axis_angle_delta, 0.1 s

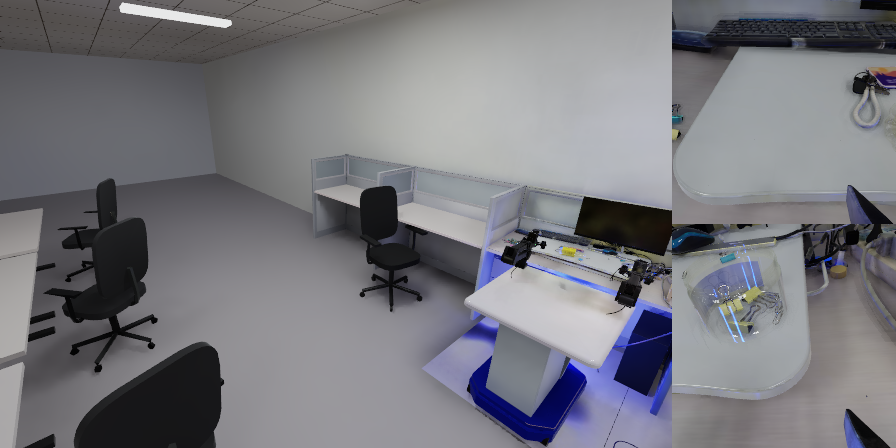R 236 -281 122, 94 12 -31, 7 -98 -16, 88. L 241 319 137, 97 8 -24, 11 -99 9, 88. Camera -2413 -492 1150, 59 73 -35, 78 -63 0

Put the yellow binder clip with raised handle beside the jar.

right position: 0.6 0.2 0.1; rotation: -0.46 0.87 0.19 2.9; gripper: 4.8
